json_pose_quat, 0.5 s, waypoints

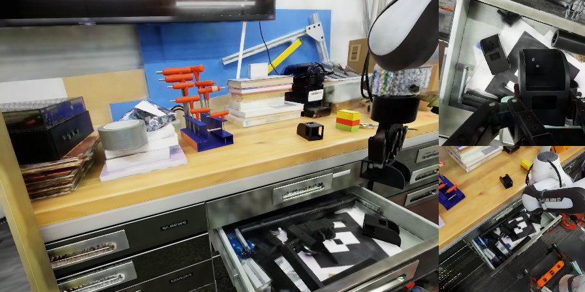R 418 -74 330, -3 0 -100, -34 94 0, 45. Camera 98 383 576, 91 -23 -34, -27 -96 -8
{"arm": {"position": [0.418, -0.074, 0.330], "rotation": [0.013, 0.171, -0.985, 0.000], "gripper": 0.045}}

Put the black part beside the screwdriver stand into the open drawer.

{"arm": {"position": [0.400, -0.074, 0.179], "rotation": [0.003, 0.098, -0.995, 0.000], "gripper": 0.006}}
